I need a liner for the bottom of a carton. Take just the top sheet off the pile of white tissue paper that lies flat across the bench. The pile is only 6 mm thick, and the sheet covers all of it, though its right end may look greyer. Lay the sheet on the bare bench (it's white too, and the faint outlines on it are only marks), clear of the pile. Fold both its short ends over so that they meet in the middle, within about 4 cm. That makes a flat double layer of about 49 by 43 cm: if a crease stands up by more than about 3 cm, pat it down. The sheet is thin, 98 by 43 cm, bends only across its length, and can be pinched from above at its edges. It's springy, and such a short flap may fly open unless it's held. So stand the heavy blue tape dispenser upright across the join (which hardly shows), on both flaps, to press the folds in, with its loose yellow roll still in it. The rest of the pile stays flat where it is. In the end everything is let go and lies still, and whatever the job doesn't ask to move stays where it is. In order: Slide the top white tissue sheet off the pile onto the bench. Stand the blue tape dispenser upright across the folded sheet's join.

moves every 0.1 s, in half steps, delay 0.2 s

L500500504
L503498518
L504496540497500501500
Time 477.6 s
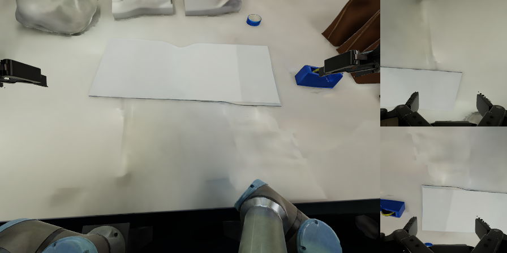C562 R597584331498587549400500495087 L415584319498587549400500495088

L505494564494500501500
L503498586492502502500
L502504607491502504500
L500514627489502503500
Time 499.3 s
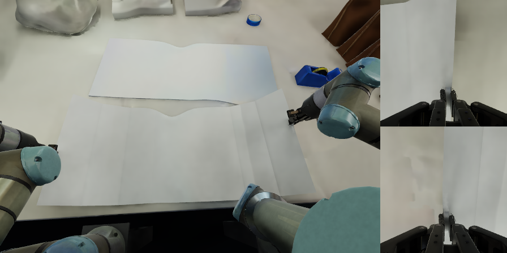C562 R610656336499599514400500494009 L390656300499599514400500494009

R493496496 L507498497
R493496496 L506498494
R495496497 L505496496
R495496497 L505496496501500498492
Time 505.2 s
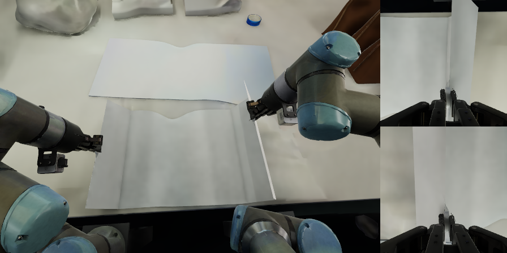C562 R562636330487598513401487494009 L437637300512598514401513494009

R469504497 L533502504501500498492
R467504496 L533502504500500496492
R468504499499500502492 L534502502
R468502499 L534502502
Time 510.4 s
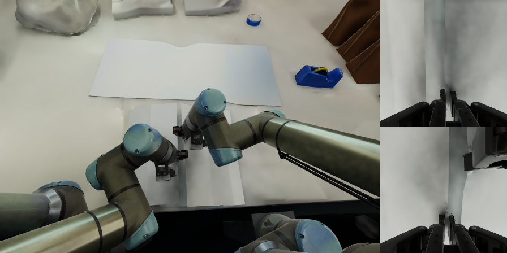C562 R504674327478597513403478494009 L496675303521597515403522494009

R497518498 L504516500
R497516498 L503514499
R499516497 L504512500
R499514497 L502510501
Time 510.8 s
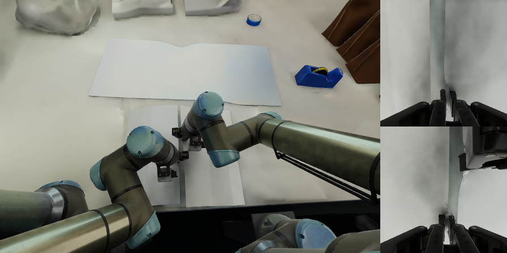C562 R503677327478597513403478494009 L497678303521597515403522494009

R499514497 L502510501
R499512497 L502510501
R499512497 L502510501
R499510497 L502508501
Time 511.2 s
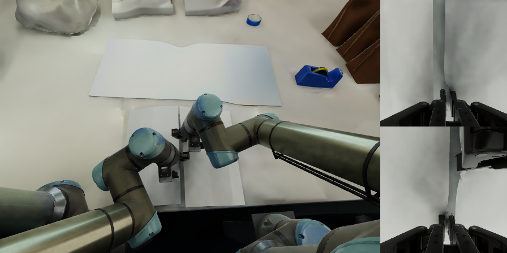C562 R502679327477597513403478494009 L497680303521597515403522494009

R499510497 L502506501
R499510497 L502506501
R501510498 L502506501
R499508497 L500506500
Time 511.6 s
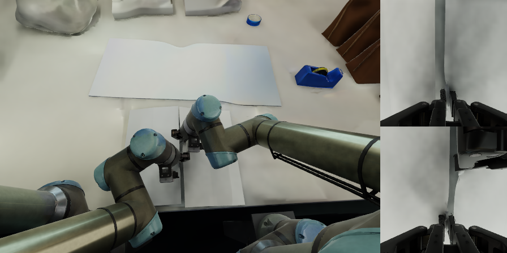C562 R502680327478597513403478494009 L497681304521597515403522494009

R499508497 L502506501
R499508497 L502506501
R501510498 L502506501
R501508498 L502504501
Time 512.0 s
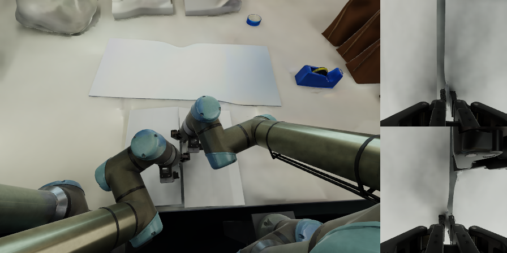C562 R502681327478597513403478494009 L498682304521597515403522494009

R499508497 L502506501
R499508497 L502504501
R499508497 L502504501
R501506498
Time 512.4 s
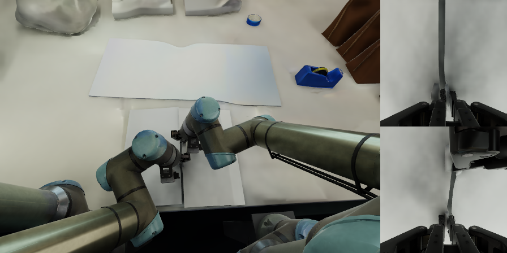C562 R501682327478597513403478494009 L498683304521597515403522494009

R501504498
R501504498
R501504498
R501504498
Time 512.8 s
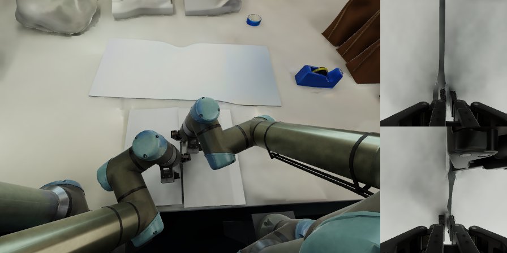C562 R501682327478597513403478494009 L498683304521597515403522494009

hold
hold
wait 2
R500498500499500502540 L500500500501500498532
R500498500499500502540 L500498500501500498532
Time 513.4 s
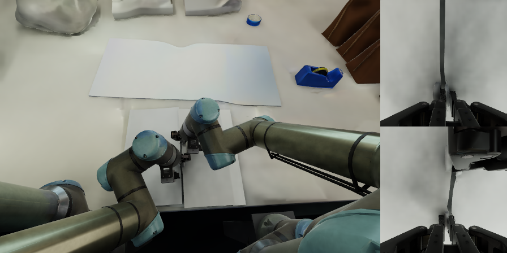C562 R502683326478597513403478494009 L498683304521597515403522494009

R503486499499500502540 L497488498501500498532
R506474501500500500540 L494476499500500500520
R509466501502500501540 L493468500500500500507
R508466502502500501540 L493466500
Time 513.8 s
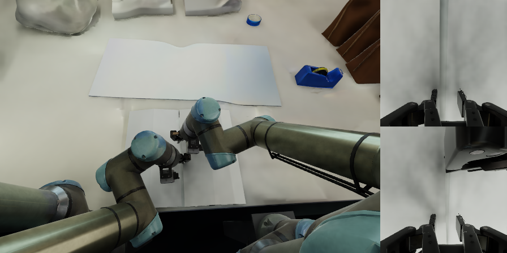C562 R502681326477597512403478494046 L497681303521596516403522494041

R508466502502500501529 L493468500
R508466502500500500516 L493466500
R509464505 L493468500
R507468504 L493468500
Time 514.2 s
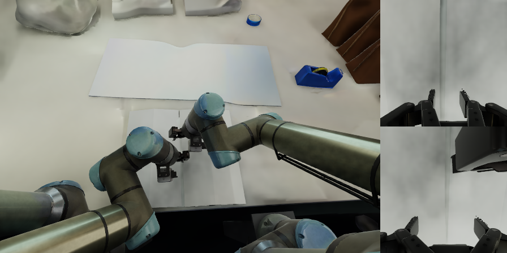C562 R504675326477597512403478494087 L496676303521597515403522494041

R505480503 L497482501
R501492503 L500492500
hold
hold
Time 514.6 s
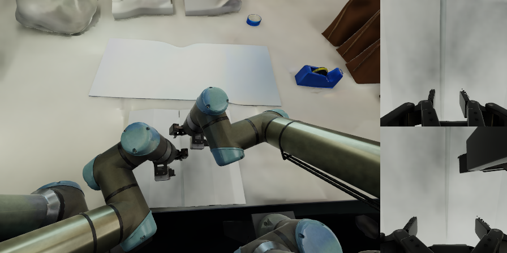C562 R505671326477597512403478494087 L495672303521597515403522494041

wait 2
R503496511500504500500
R512492538498510499500
R527488578497520498500
R548484621495530497500
R569480655493540496500
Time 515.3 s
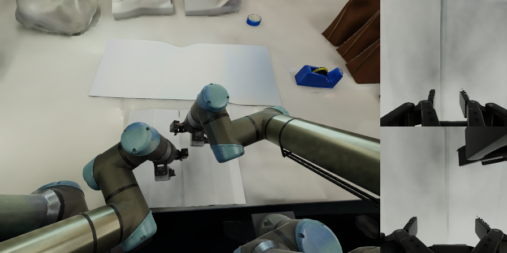C562 R506670333478597513402478499087 L495672303521597516403522494041

R596476684490548496500
R627474702490554496500
R661474712490560496500
R696476712490564496500
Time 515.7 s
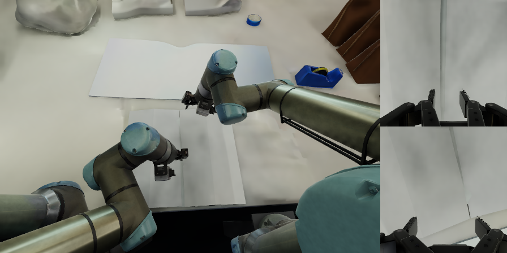C562 R523666365484598513406481528087 L495672303521597515403522494041

R729478704488568497500
R760480688488570497500
R672490610492546498500
R687492594492546498500
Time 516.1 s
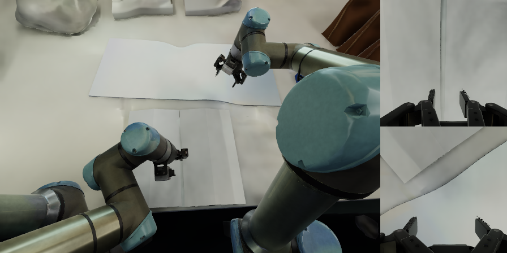C562 R562661403491599512426486566087 L495672303521597515403522494041

R723492588491552499500
R699492578494546499500
R695498550492544498500
R723498538491548499500
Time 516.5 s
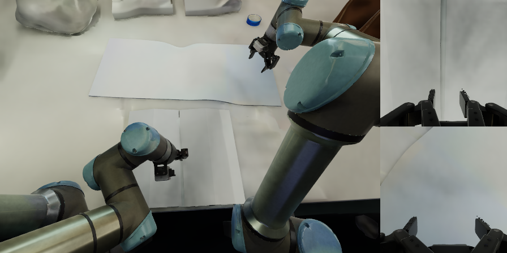C562 R601659420496599509450490586087 L495672303521597515403522494041

R697496534493542500500
R683504512493538500500
R696504498492542498500
R756504488492554498500
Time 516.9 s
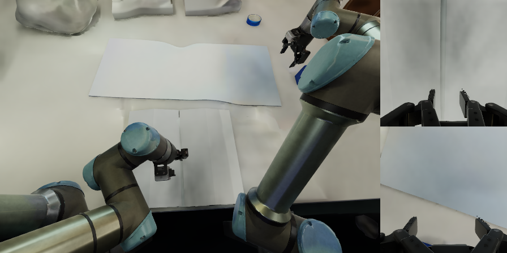C562 R631659425498600506471494596087 L495672303521597515403522494041

R715506475493546500500
R674506469494536501500
R627506470496526500500
R576504479496516500500
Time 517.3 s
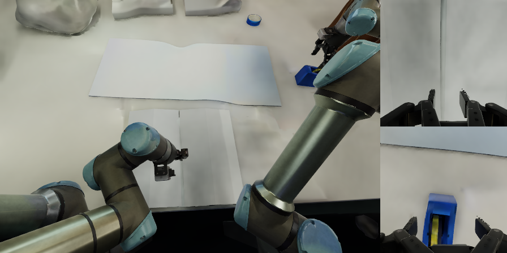C562 R674659422500600501501499600087 L495672303521597515403522494041

R532502489497508501500
R508502498
hold
hold
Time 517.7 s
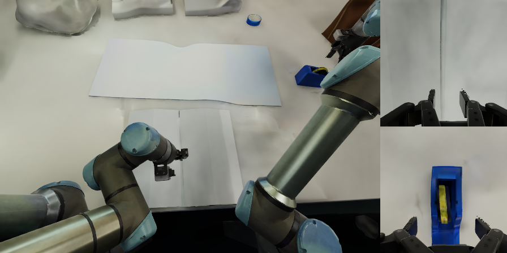C562 R683660419500600500509500600087 L495672303521597515403522494041

hold
L494496506
L476488523
L449474548503500502500
L421458571506500506500
L392444584509500508500
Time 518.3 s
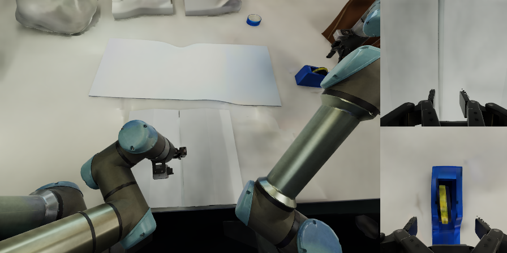C562 R683660419500600500509500600087 L491670307521597516403522494041

L363434589510498511500
L335426584510498511500
L315418572509498512500
L300414551506500513500
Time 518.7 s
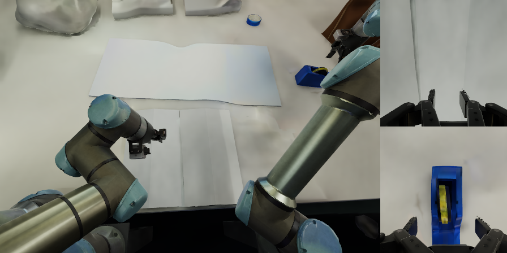C562 R683660419500600500509500600087 L468659322515597521401516495041

L293410528505498515500
L299412503505498515500
L311416482503498514500
L334426468502500513500
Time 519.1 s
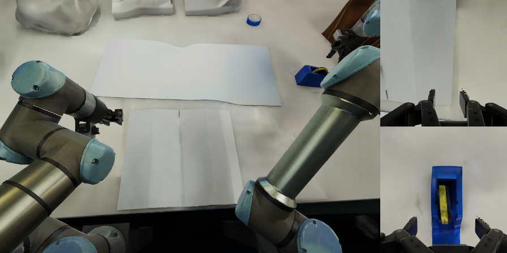C562 R683660419500600500509500600087 L431643329506597525400508494041

L362438462501500510500
L398452463500500507500
L439470474
L474486489
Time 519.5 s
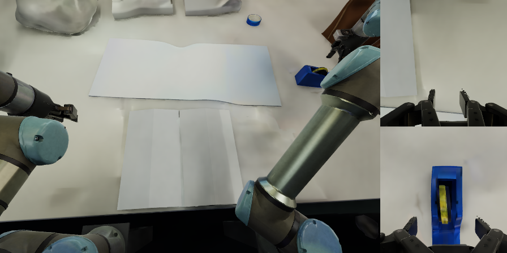C562 R683660419500600500509500600087 L404631322499597526400501494041

L494496499
hold
hold
hold
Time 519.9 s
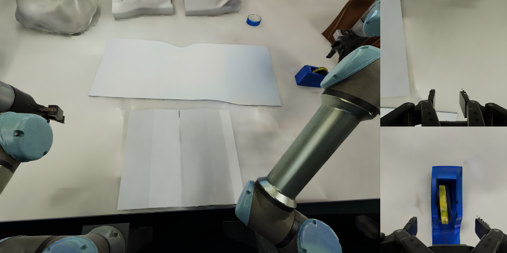C562 R683660419500600500509500600087 L401629321499597526400500494041

R492510502
R485518505
R481522505
R487524502
R493530500
R497532501
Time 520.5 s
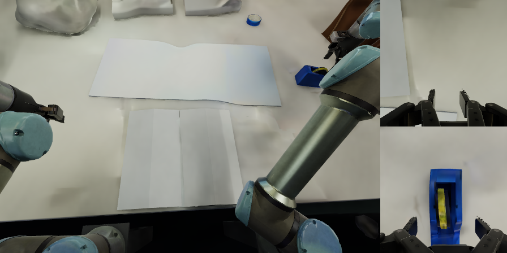C562 R681663420500600500509500600087 L401629321499597526400500494041

R497532501
R498530499
R497526498
R498522499
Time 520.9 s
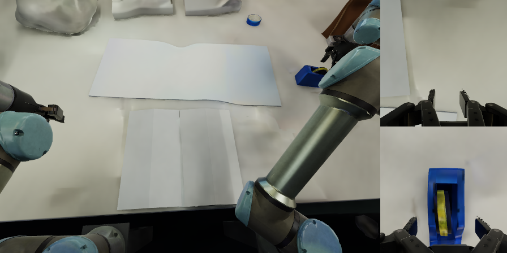C562 R681668420500600500509500600087 L401629321499597526400500494041

R498520499
R497520501
R497518498
R498516499
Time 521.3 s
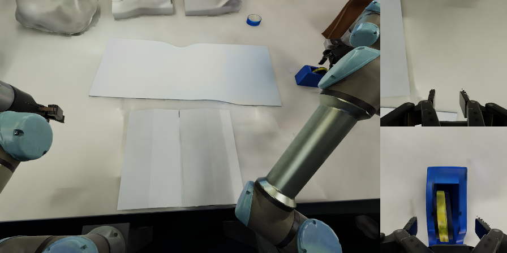C562 R681672420500600500509500600087 L401629321499597526400500494041

R498516499
R497514501
R498512499
R498512499
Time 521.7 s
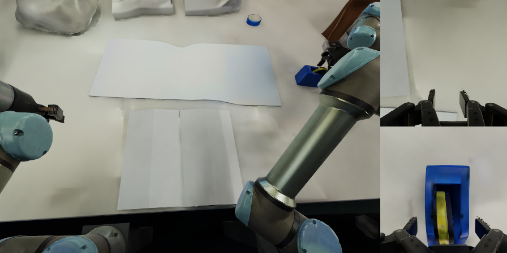C562 R681675420500600500509500600087 L401629321499597526400500494041

R498512499
R498510499
R498508499
R497508498
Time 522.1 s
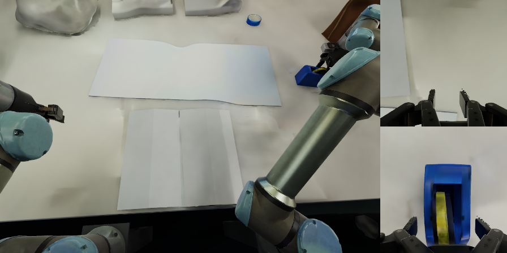C562 R681676420500600500509500600087 L401629321499597526400500494041

R497510498
R498508499
R497506501
R497506501
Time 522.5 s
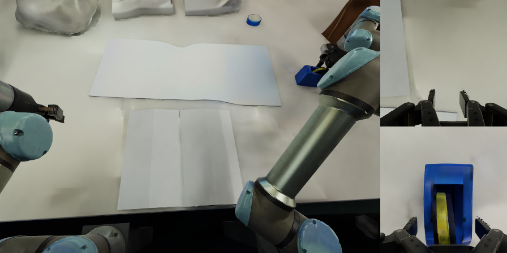C562 R681677420500600500509500600087 L401629321499597526400500494041

R497506501
R498508499
R498508499
R498508499
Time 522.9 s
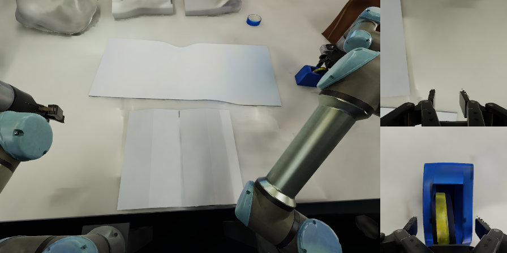C562 R681678420500600500509500600087 L401629321499597526400500494041

R498508499
R498506499
R497504498
R498504499
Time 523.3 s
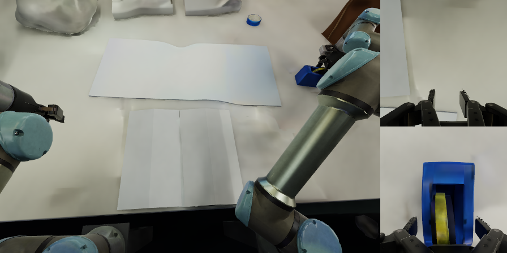C562 R681679420500600500509500600087 L401629321499597526400500494041

R498502499
hold
hold
R497500501500498500460
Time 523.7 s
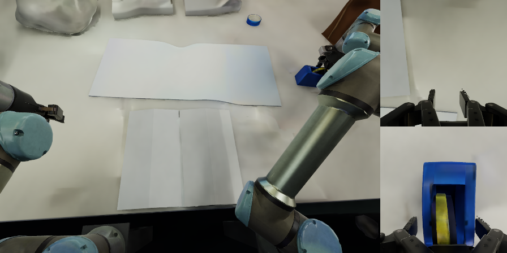C562 R681680420500600500509500600087 L401629321499597526400500494041

R497500501500498500460
R500500500500498500460
R501500498500500500460
R501500498500500500460
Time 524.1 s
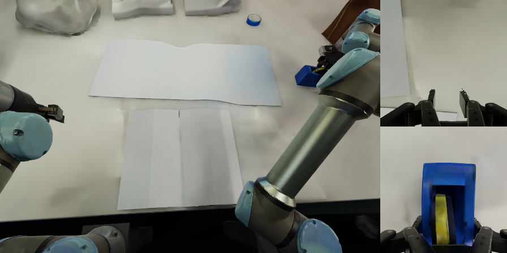C562 R681680420500600500508500600070 L401629321499597526400500494041

R501500498500500500460
R501500498500500500460
hold
hold
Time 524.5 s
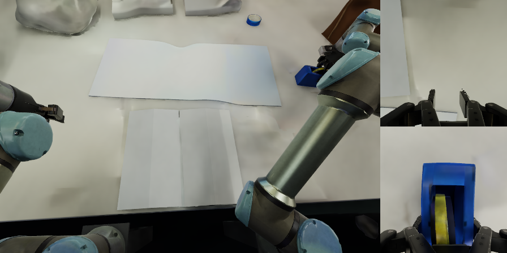C562 R681680420499600500508500600070 L401629321499597526400500494041

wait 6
R500488500
R500476500
R500464500
R502456504
R502458504
R502458504
R502458504
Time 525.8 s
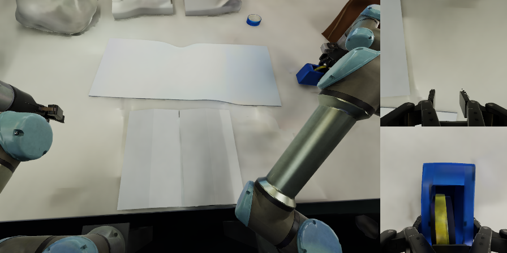C562 R680674420499600499508501600070 L401629321499597526400500494041

R502458504
R504468505
R502480504
R502488504
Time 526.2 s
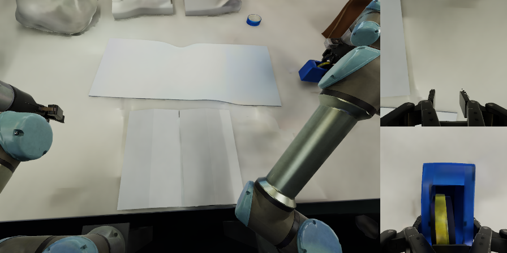C562 R680669420499600499508501600070 L401629321499597526400500494041

R502492501
R503492502
R503492502
R502492504
R502494504
R501496503
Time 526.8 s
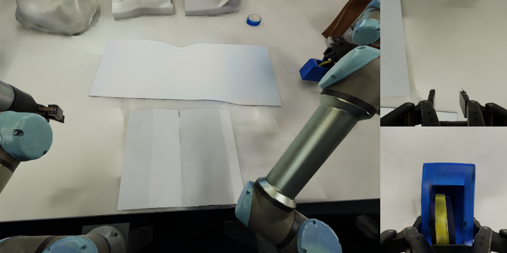C562 R681668420499600499508501600070 L401629321499597526400500494041

hold
hold
hold
R483498504
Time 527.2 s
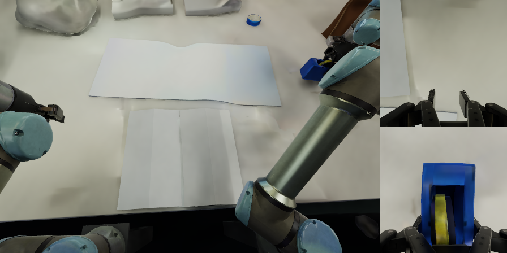C562 R681667420500600500508500600070 L401629321499597526400500494041

R436494512
R365488525
R290484528500496500490
R230480519
R181478496500494500490
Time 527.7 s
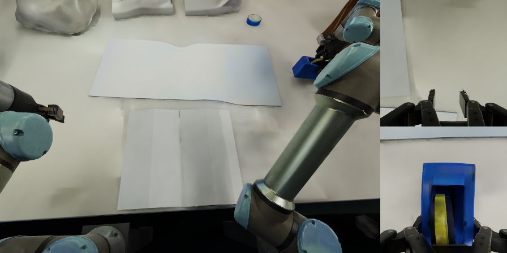C562 R660666424500600500508500600070 L401629321499597526400500494041

R285484490
R268486465
R225488432501496498490
R250492433
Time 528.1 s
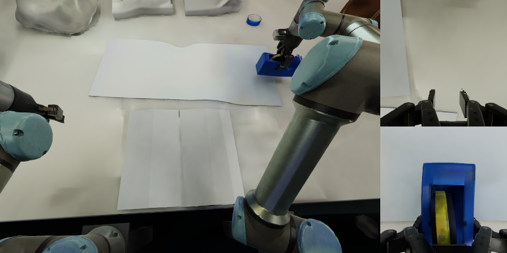C562 R617663423500600500506500600070 L401629321499597526400500494041

R262492405
R243498361500496500490
R265498370
R299500353
